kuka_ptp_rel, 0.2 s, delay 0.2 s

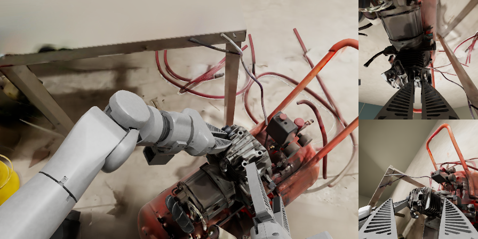R joints -65 15 -24 -98 43 -2 -23, 589 63 703, 91 19 -37, -21 -56 -80, 119. L joints -9 40 69 -60 142 -30 40, 697 167 675, 38 -49 -79, 79 62 0, 17. Camera 363 142 1353, 47 19 -86, 21 -97 -10

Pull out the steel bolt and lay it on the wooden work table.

L: PTP_REL {A1 0.09, A2 -0.12, A3 0.01, A4 0.15, A5 0.04, A6 0.12, A7 -0.05}
L: GRIP(17.0)
